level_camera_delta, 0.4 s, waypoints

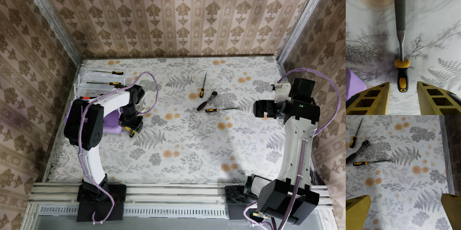R 341 728 424, 2 82 56, 100 -1 -2, 93. L -233 926 437, -7 98 -20, 93 0 -37, 32. Camera 954, -4 87 49, 100 5 0

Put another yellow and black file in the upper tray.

R500500500500500500501 L503521508504499498501
